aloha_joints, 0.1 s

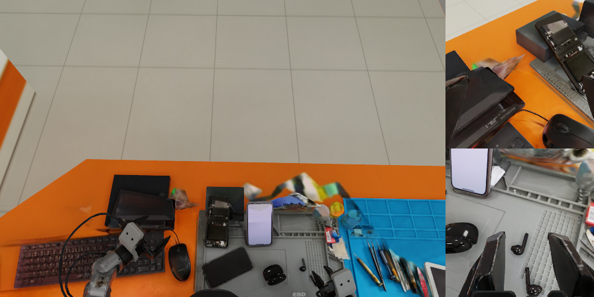R joints 29 -33 -65 -45 29 61 70, 166 -265 116, 75 35 -57, 39 -92 -5, 32. L joints 5 62 42 -36 -62 60 -35, 263 187 155, 72 -57 -40, -63 -78 0, 82. Camera 30 -11 1066, 47 2 -88, 3 -100 -1
[0.091, 1.086, 0.740, -0.636, -1.080, 1.046, -0.615, 1.00, 0.499, -0.568, -1.126, -0.792, 0.513, 1.056, 1.218, 0.39]

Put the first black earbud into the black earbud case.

[0.081, 1.084, 0.699, -0.683, -1.100, 1.053, -0.597, 1.00, 0.508, -0.553, -1.114, -0.793, 0.505, 1.037, 1.214, 0.38]
